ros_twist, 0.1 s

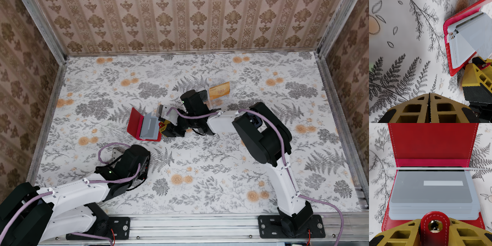R 358 108 27, 12 83 -54, 99 -12 3, 21. L 236 164 38, 70 -19 -69, 65 -23 72, 0. Camera -162 -1 947, 50 3 -86, 0 -100 -3

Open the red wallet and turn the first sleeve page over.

right_twist: {linear: {x: 0.001, y: -0.004, z: 0.003}, angular: {x: 0.01, y: 0.00, z: 0.15}}
right_gripper: {position: 0.010}
left_twist: {linear: {x: 0.033, y: -0.085, z: -0.012}, angular: {x: -0.04, y: -0.01, z: 0.05}}
left_gripper: {position: 0.000}
